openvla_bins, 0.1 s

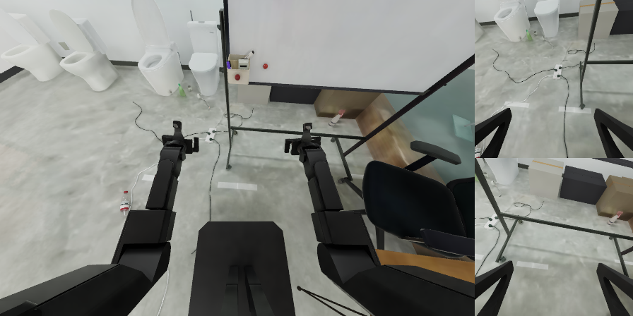R 288 -85 634, 8 -47 88, 99 -6 -12, 99. L -249 -91 629, -10 -47 88, 99 6 14, 100. Base. Camera 1337, 0 -50 -87

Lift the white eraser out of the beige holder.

128 128 128 128 128 128 253 128 128 128 128 128 128 253 132 129 128
